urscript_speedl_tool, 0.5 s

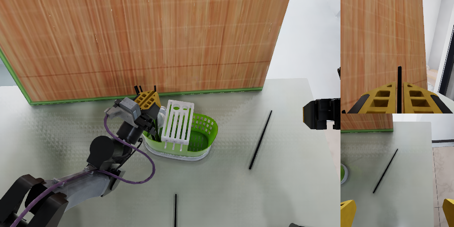R 365 534 263, -1 87 49, 100 -1 4, 93. L -49 582 337, 53 -31 79, 80 -14 -58, 3. Camera 849, -1 90 44, 100 1 0

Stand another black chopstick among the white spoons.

speedl(in_tool([0.000, 0.000, 0.000, 0.00, 0.00, 0.00]), a=5) # right
rq_move(0) # right
speedl(in_tool([0.000, 0.001, 0.001, 0.00, 0.00, 0.00]), a=5) # left
rq_move(255) # left
